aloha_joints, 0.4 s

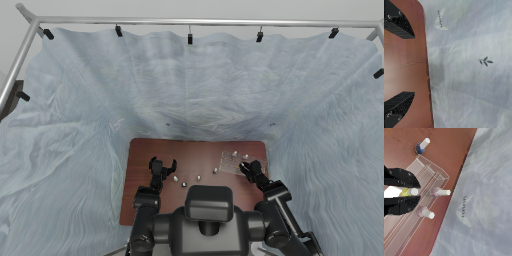R joints 35 -37 -3 -122 -25 33 9, 340 -279 138, 65 29 -70, 41 -91 0, 15. L joints 33 12 2 -139 10 45 -2, 377 213 226, 81 -15 -56, -18 -98 1, 105. Camera 28 54 1486, 40 -1 -92, -3 -100 0
[0.572, 0.217, 0.027, -2.432, 0.175, 0.785, -0.035, 1.00, 0.607, -0.646, -0.060, -2.126, -0.432, 0.573, 0.160, 0.15]

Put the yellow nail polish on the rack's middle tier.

[0.572, 0.217, 0.027, -2.432, 0.175, 0.785, -0.035, 1.00, 0.530, -0.682, -0.024, -2.079, -0.425, 0.580, 0.205, 0.00]
